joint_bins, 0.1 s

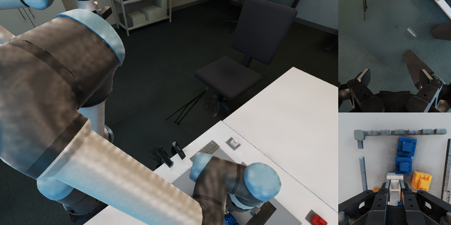R joints -233 -70 113 -133 -90 34, 427 -594 46, 0 0 -100, -100 -6 0, 15. L joints -204 -116 114 -87 -90 19, 327 250 307, -2 1 -100, -68 -73 1, 85. Camera 185 -579 712, 35 54 -77, 84 -55 0

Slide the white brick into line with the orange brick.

129 130 126 129 128 128 14 128 128 128 128 128 128 255
